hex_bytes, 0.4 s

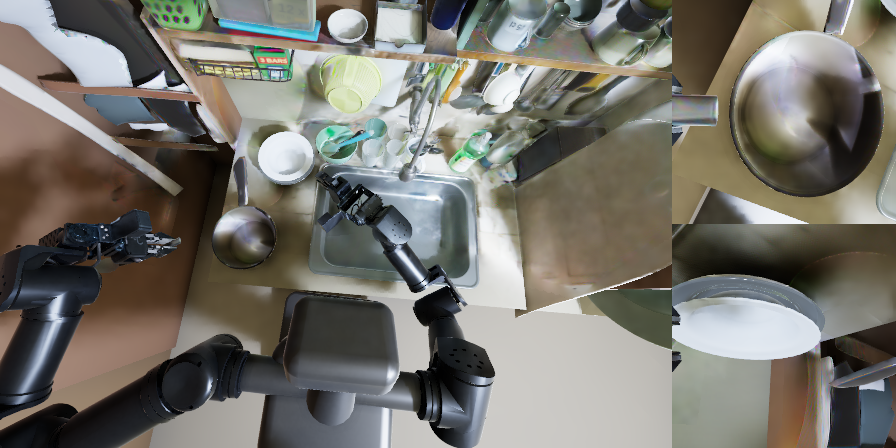R -35 783 364, -66 37 65, -27 -93 26, 17. L -444 692 119, 35 93 13, 34 0 -94, 18. Camera 925, 2 97 25, 100 -2 0

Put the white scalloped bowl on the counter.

84261EA84765813807D92800800800800800800FFF
